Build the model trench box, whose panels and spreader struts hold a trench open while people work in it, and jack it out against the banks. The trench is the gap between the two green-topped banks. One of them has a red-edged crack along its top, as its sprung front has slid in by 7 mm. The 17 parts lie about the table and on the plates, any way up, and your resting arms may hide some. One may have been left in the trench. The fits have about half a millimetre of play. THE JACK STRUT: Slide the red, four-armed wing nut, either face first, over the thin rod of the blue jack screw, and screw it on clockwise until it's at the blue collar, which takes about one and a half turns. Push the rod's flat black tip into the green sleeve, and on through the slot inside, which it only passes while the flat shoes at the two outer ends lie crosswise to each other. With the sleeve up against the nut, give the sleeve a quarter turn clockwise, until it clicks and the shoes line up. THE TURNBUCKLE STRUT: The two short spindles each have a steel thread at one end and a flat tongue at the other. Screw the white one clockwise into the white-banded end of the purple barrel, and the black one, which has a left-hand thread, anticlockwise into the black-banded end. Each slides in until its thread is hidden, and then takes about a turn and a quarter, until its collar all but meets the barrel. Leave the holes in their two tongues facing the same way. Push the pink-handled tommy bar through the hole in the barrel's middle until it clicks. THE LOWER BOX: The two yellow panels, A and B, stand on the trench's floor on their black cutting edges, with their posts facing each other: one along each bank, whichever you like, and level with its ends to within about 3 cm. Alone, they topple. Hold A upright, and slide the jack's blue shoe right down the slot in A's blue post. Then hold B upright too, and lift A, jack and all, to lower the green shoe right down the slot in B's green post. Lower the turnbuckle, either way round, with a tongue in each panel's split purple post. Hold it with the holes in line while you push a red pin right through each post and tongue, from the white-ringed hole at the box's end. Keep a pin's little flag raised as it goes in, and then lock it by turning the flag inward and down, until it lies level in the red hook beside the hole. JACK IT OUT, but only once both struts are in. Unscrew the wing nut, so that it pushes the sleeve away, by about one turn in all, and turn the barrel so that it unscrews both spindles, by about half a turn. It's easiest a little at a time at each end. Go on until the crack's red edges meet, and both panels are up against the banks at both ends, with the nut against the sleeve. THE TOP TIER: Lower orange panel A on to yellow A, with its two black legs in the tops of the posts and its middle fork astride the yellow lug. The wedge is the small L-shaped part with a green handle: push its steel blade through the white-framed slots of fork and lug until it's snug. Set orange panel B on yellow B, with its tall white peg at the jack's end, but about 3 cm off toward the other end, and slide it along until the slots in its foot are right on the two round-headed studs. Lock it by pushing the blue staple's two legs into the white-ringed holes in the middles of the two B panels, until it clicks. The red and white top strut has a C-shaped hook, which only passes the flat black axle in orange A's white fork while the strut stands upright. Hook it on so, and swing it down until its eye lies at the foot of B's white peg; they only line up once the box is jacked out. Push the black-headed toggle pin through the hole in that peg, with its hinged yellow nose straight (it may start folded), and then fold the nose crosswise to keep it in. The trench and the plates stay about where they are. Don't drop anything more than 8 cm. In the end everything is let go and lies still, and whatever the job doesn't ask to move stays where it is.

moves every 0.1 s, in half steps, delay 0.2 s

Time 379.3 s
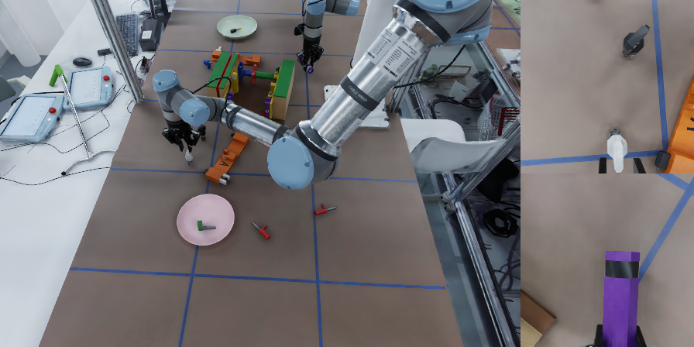C555 R558747582500600500590500543031 L431734445500600501599500488029

L500522502
L500520502
L498518502
L498518502
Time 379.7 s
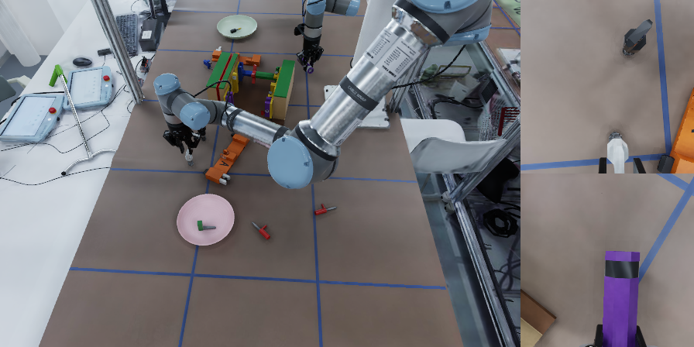C555 R558747582500600500590500543031 L431737445500600501599500488029

L498514504
L498512504
L498510502
L498510502502502502500
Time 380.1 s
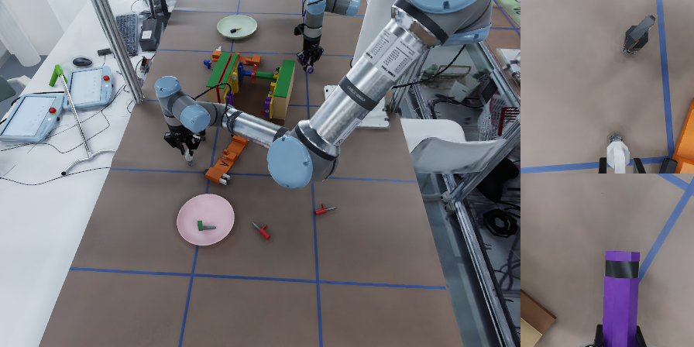C555 R558747582500600500590500543031 L431739446500600501599500488029

L498510502
L498508502
L500510500
L500510498
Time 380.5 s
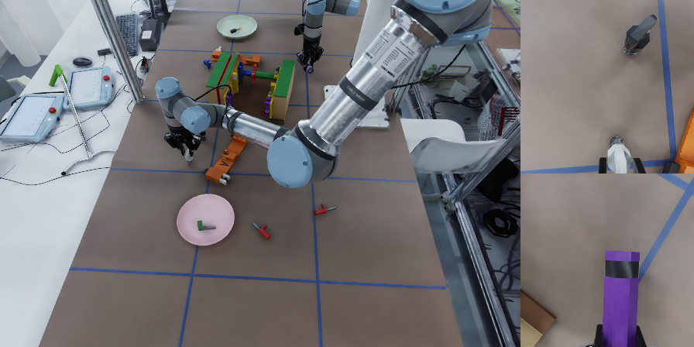C555 R558747582500600500590500543031 L431740446499600501599501487029

L500510498
L500508498
L500508498
L500508498
